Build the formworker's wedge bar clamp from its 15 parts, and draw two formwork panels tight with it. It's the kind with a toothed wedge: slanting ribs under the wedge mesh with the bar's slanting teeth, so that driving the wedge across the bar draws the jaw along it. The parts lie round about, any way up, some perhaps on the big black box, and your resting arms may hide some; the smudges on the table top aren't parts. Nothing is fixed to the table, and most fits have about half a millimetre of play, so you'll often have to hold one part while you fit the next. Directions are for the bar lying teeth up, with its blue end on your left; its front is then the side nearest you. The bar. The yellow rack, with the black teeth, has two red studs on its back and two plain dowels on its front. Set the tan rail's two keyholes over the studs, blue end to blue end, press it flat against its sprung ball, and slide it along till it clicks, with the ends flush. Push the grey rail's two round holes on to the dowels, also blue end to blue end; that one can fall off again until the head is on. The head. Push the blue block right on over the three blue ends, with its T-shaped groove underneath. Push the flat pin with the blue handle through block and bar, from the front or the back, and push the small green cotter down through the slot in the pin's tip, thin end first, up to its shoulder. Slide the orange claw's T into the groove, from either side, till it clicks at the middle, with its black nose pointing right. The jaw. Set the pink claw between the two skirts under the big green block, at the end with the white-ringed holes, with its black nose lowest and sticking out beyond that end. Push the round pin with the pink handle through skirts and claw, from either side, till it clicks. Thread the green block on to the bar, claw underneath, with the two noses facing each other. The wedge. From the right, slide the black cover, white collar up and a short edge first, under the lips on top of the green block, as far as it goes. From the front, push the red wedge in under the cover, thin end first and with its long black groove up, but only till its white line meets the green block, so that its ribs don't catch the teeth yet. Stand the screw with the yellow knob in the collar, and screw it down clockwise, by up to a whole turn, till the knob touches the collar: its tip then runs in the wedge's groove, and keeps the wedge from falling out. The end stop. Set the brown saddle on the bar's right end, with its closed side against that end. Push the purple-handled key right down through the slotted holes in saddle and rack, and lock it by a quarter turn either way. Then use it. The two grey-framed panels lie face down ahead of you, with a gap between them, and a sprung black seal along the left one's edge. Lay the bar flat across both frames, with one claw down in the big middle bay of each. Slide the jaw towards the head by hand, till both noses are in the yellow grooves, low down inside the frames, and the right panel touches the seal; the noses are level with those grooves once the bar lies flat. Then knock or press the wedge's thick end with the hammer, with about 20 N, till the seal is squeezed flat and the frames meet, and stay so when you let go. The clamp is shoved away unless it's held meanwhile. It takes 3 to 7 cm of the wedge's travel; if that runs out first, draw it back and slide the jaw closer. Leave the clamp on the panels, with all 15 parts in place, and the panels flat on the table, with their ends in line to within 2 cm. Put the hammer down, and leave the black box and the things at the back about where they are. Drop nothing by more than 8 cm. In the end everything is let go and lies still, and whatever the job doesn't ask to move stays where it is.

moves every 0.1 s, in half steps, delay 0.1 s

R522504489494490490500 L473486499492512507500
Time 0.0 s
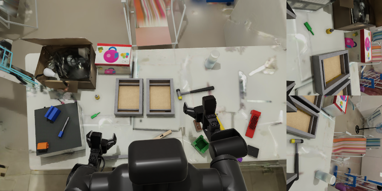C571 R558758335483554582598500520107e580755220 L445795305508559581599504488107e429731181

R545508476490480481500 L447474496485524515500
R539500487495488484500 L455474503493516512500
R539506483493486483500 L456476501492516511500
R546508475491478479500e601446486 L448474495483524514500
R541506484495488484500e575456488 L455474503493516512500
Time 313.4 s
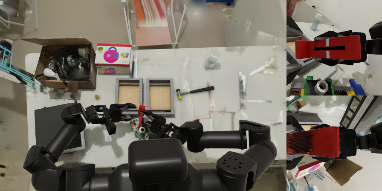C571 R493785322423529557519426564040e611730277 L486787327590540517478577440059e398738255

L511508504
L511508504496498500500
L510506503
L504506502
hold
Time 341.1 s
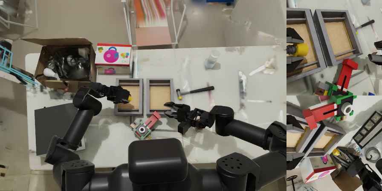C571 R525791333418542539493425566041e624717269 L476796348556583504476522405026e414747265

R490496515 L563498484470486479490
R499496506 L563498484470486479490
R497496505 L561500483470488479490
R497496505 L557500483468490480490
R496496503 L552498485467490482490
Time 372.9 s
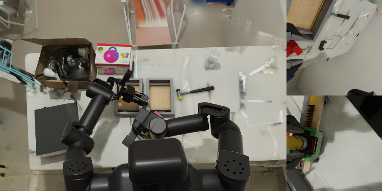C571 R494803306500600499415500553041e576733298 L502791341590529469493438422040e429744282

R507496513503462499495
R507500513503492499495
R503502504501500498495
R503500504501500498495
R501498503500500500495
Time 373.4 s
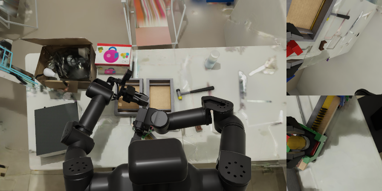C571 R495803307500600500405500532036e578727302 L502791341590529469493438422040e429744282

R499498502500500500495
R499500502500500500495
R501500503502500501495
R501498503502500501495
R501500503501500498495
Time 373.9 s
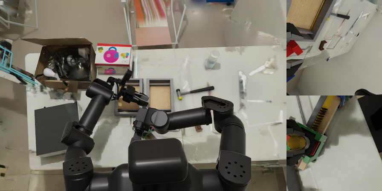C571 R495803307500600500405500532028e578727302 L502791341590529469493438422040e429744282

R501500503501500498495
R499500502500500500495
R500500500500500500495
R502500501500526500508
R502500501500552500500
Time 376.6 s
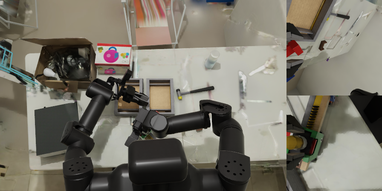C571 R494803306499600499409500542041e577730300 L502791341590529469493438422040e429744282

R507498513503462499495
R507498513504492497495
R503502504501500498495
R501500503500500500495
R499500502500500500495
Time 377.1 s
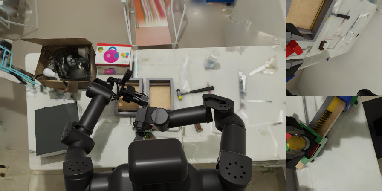C571 R495803307500600500402500520037e578725303 L502791341590529469493438422040e429744282

R499500502500500500495
R499500502500500500495
R499498502500500500495
R499498502500500500495
R499498502502500501495
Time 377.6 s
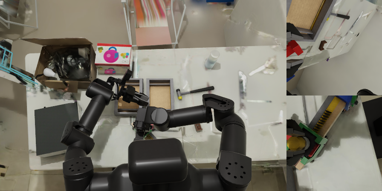C571 R495803307500600499402501521028e578725303 L502791341590529469493438422040e429744282

R499498502502500501495
R499500502500500500495
R501500503500500500495
R501500503500500500495
R502500501500528500508
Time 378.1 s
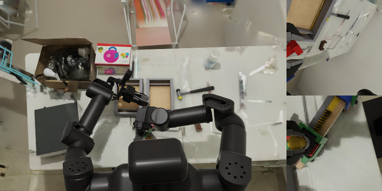C571 R495802307500600500402500521026e578726303 L502791341590529469493438422040e429744282

R502500501500556500500
R498502495499566502500
R496502491499566502500
R495502488497564501500
R494504490496564503500
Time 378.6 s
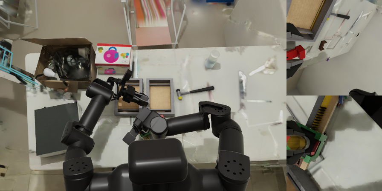C571 R496802309501600501426500567026e576733298 L502791341590529469493438422040e429744282

R493502492499536502500
R495502493499508502500e490500501
R497502496
hold
hold
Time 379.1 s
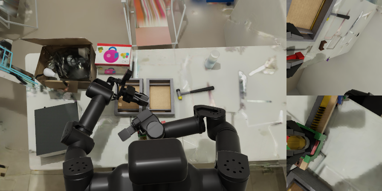C571 R495802308499600500442500582026e573736296 L502791341590529469493438422040e429744282

hold
R501502498501500498516
R501502498501500498516
R499500502500500500511
R500498504
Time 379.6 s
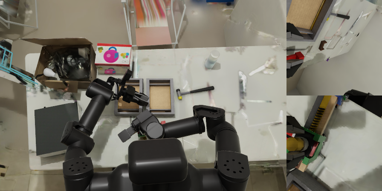C571 R495803307500600500442500582040e573736296 L502791341590529469493438422040e429744282

R500498504
R500498504
R500498504
R518470505500504504500
R536442506498508508500
R552458513497510514500
R564486512496512516500
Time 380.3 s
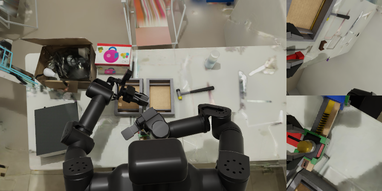C571 R500797308495600498445499583041e579734296 L502791341590529469493438422040e429744282

R576500507494514515500
R544498503497508510500
R545500504498506508539
R557500504497506510539
R577502510495510509527e579476454
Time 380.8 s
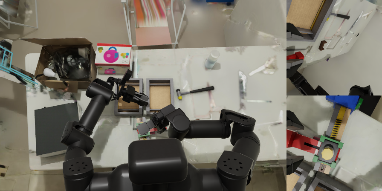C571 R514796310484599496451496587062e598733287 L502791341590529469493438422040e429744282

R545498506497506505508
R548498508500506504500
R556498506497506510500
R577500510496510507500
R548500508498506504500
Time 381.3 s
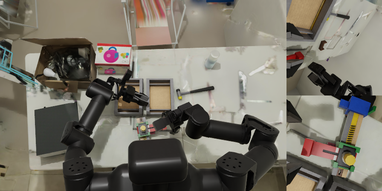C571 R529796311477597494457495590080e614727277 L502791341590529469493438422040e429744282

R547500505497504505500
R558500506495506509500
R581502514497510505500
R550500509498506504500
R549504506498506504500
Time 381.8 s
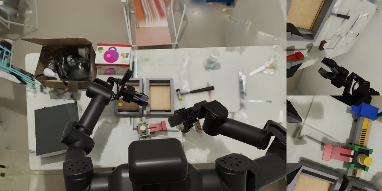C571 R542795313470595492461495592080e624719269 L502791341590529469493438422040e429744282

R558504506498506508500
R578508511496508507500
R574520511493508508500
R570532509493510508500
R560532507494508506500
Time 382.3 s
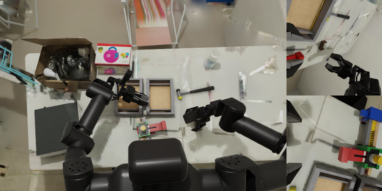C571 R556797315463592491466496594080e630711262 L502791341590529469493438422040e429744282

R552542505495508504500
R546554507496508507500
R543558501494506506500
R526538498495504504500
R516530500495504504500
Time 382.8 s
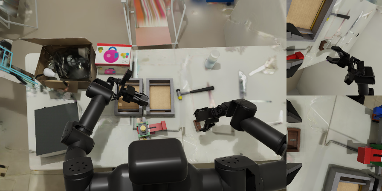C571 R569809316456589490473498596080e630712260 L502791341590529469493438422040e429744282

R515532501498504504500
R516532500496504503500
R514526499
R510522499498502504500
R508518498e493518496
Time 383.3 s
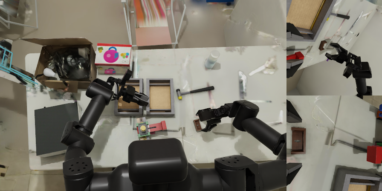C571 R573815317453587489476499597080e629715261 L502791341590529469493438422040e429744282

R508516498
R505514498497502501500
R505514498
R504512500
R504510500499500502500
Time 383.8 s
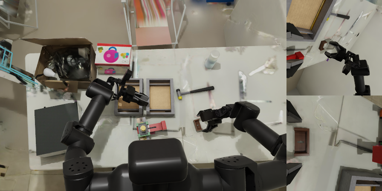C571 R575818317452587489477500597080e627718261 L502791341590529469493438422040e429744282

R501506498
R499504497
R497502496
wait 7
R490520497
R480540491
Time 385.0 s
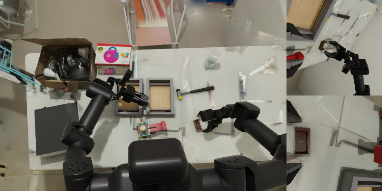C571 R575820317451587488477500597080e627719261 L502791341590529469493438422040e429744282

R484530491
R496510498500500500460
R504500505500502500460
R503500504500502500460
R501500503500500500460
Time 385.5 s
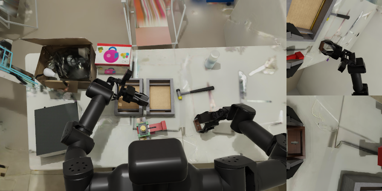C571 R573825316451586488477501597064e625722261 L502791341590529469493438422040e429744282

R501498503500500500460
R501498503500500500460
R501454503
R501410503
R505432507
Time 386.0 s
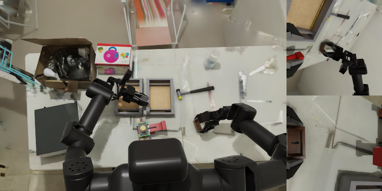C571 R572822315451586487477502597064e626721261 L502791341590529469493438422040e429744282

R503476506
hold
R504498502
R504498502
R504498502
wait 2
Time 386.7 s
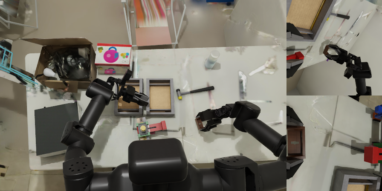C571 R573813316451586488477501597064e629715260 L502791341590529469493438422040e429744282

hold
R471488507499502511490 L492498493507496492538
R443478512496506520490 L487494486512494486538
R431474515495506522490 L481498481514492483527
R459486509496502511490 L491498488508494489509
R457484508497504514490 L488500489507494490500
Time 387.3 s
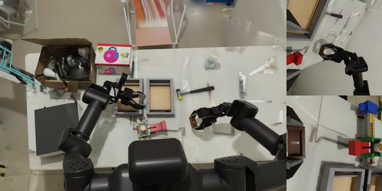C571 R563809317441579487480502598064e627718261 L500790339594523475491446417077e426747276

R441478511494506519490 L488492489513492484500
R430476512494506524490 L482498483514490483500
R457486508497504514490 L489500487507494490500
R459486509497504514490 L491500488507492490500
R443478512494506519490 L488492489513490484500
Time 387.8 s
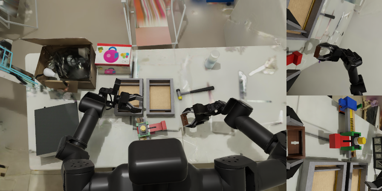C571 R551805319430570486483503599064e625722262 L497789336597515481490454412078e423750269

R430474512492506523490 L483498482513488484500
R458486507495504513490 L488500489509492491500
R457486508497504514490 L489500487509494491500
R443480512494506519490 L486494488514490487500
R428476511494506524490 L483496482513488484500
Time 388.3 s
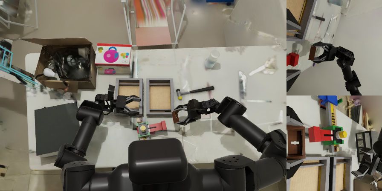C571 R537799322418556486488506599064e620727264 L494787334600505491493467406078e422753260

R458486507497504514490e479528497 L491498488507492490500
R458486507495504513490e477528497 L491500488509492491500
R442480510492506519490 L486494488514488487500
R429474509492506523490 L484498484512486486500
R459486505497504514490 L491500488507492492500
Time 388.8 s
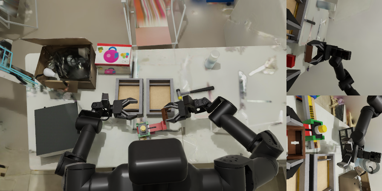C571 R522793325409540488491510599064e614734265 L490786331600495501499479402078e423755253

R458488507497504514490 L510498494505494496500
R444480511494506519490 L524498493506494494500
R433476509493506521490 L530498491506494494500
R458486507495504513490 L521498495505496496500
R465490506496504511490 L509498496
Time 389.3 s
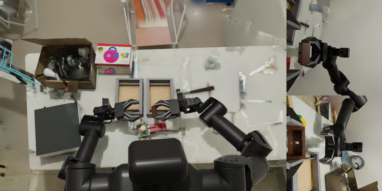C571 R510788327404525490493513599064e607740267 L494785329599489506504484401078e426757249

R467488507496504511490
R466488504496502511490
R475492505497502510490
R477494504498502508490
R482494504499502506490
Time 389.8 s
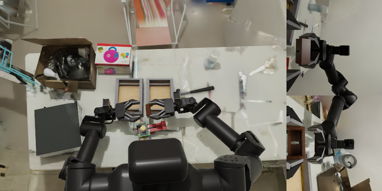C571 R503785328402517492494515599064e602744268 L494785329599489506505485401078e427757249

R486496501497502505490
R486496501
R486496501498502504490
R486496501499502506490e483512493
R487498502e486512492
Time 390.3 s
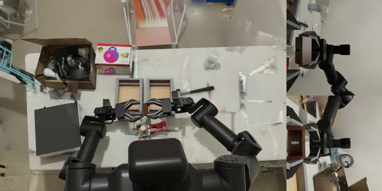C571 R499784329401513492495516599064e600745268 L494785329599489506505485401078e427757249

R493500501
hold
hold
hold
L511498501
L520498502
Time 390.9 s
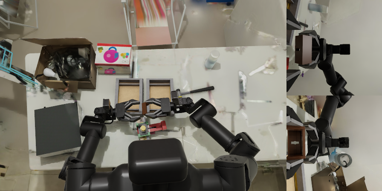C571 R498783329401511493495516599064e598746267 L494785329599489506504485401078e427757249

L520496502
L515496501
L512496502
L512498502
L514498503
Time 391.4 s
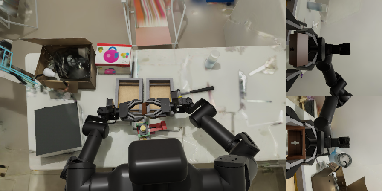C571 R498784329401511493495516599064e598747267 L499784329599489506504485401078e428758249

L514496503
L508496502503500499460
L501498503503500499460
L499500502500500500460e490496506
L499500502500500500460e491496504
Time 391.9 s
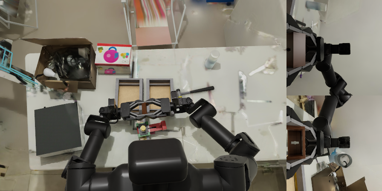C571 R498784329401511493495516599064e598747267 L501783329599488506504486401064e429758249

L499500502500500500460
L499500502500500500460
hold
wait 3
R501500498500500500515
R501500498500500500515
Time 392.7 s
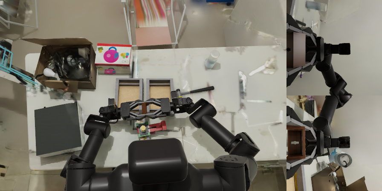C571 R498784329401511493495516599064e598747267 L501783329599488506504486401064e428758250

R501500498500500500513
hold
hold
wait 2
R511500501
R520498502
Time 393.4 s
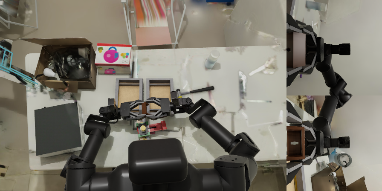C571 R497783329401511493495516599078e598747267 L501784329599488506504486401064e428758250

R521498503
R517498502
R513498500
R515498501
R515498501
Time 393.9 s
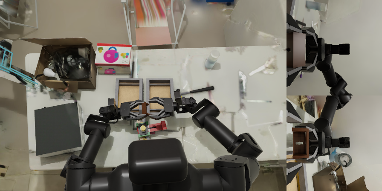C571 R502783329401511493495516599078e600746266 L501783329599488506504486401064e428758250

R512498502
R508498502
R504498500
hold
hold
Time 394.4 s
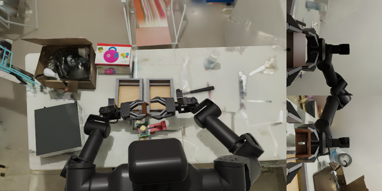C571 R504783329401511493495516599078e601745266 L501783329599488506504486401064e428758250

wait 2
L496504498487492507490
L495508497473486512490
L492508489467488514490
L492506489470488513490
L491506491470488513490
L491508491470488513490
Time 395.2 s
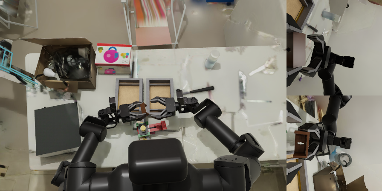C571 R504783329401511493495516599078e601745266 L499786330598503519519463409064e420755242

L491506491470488513490
L491506491469486515490
L492504493469486515490
L492504493470488513490
L492504493470488513490
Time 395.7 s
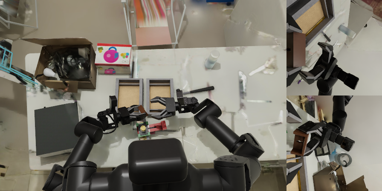C571 R504783329401511493495516599078e601745266 L497789328593523529536442427064e414753237

L490506493470486513490
L491504495472486514490
L491504495470486513490
L493502496470486513490
L491502500472486514490
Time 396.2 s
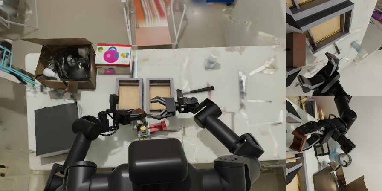C571 R504783329401511493495516599078e601745266 L495792327586541531552431450064e415753237

L491500500473486512490
L491502500471486512490
L491504500470486513490
L492504502471486512490
L492502502469484511490e526506528
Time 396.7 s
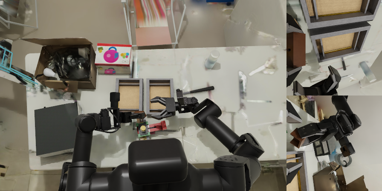C571 R504783329401511493495516599078e601745266 L493794325574562526567429478064e427758241

L490504501468484512490e491496525
L489514494469486515490
L495512493470488513490
L495510493468488512490e469488520
L494510494467486514490e463486523
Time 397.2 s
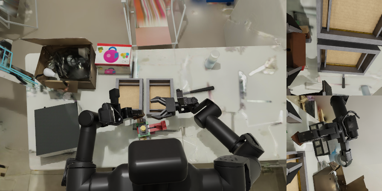C571 R504783329401511493495516599078e601745266 L490795324562577515576436511064e429758247

L491512491468488517490
L496510491470488513490
L494510494470488513490e480488523
L495508493470488513490e475484530
L490508493471488516490
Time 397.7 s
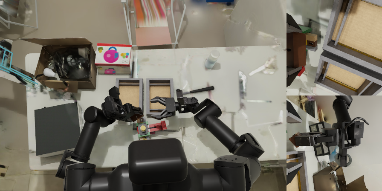C571 R504783329401511493495516599078e601745266 L488798323551586498580454538064e423755253

L495508493469486515490
L496508495470486513490e452464551
L489508496471488516490e450456559
L489510494470490518490
L489508494471490516490
